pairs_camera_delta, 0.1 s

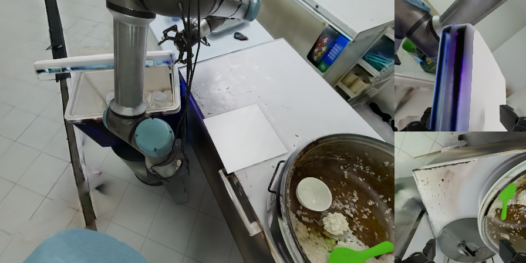R 397 405 148, 47 34 82, -24 -84 48, 88. L -135 -316 796, -78 62 -8, -52 -71 -47, 88. Camera 1009, 0 -48 -88

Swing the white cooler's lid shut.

L: position x=+2 y=+22 z=+3 rotation rx=+6.2 ry=-5.1 rz=-1.7
